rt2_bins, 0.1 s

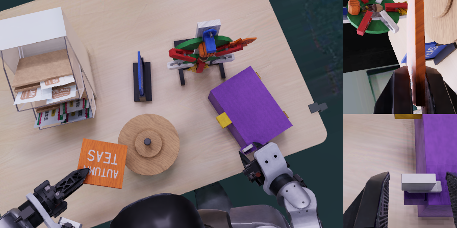R 123 -216 96, 78 16 -61, 21 -98 0, 33. L 185 116 187, 35 -87 -34, -14 32 -94, 5. Camera 93 -26 968, 19 -7 -98, -34 -94 0

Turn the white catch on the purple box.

0 128 128 128 128 128 127 163 128 128 128 128 128 128 255
